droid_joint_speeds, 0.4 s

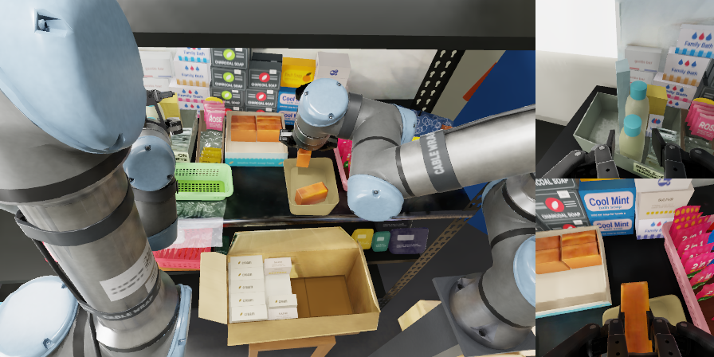R joints -20 -95 -126 -45 60 82, 403 -67 113, 49 -11 -86, -23 -97 0, 25. L joints -94 -96 -156 41 105 -10, 435 304 174, 84 20 -50, 23 -97 0, 47. Camera -175 125 725, 62 -11 -78, -11 -99 6

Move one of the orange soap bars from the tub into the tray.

[-0.06, -0.10, 0.09, 0.10, 0.02, -0.17, 1.00, 0.00, 0.00, 0.00, 0.00, 0.00, 0.00, 0.47]
